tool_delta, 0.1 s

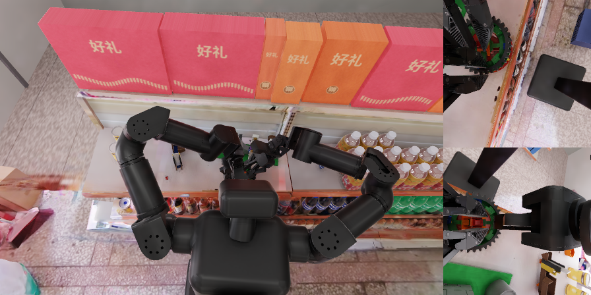R 101 1031 499, -64 74 -21, -31 1 95, 22. L 49 1036 483, -2 100 1, -97 -1 -26, 14. Camera 1088, 1 85 53, 100 -1 0

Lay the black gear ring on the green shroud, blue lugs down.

R500500500500500500489 L495500502500500509486
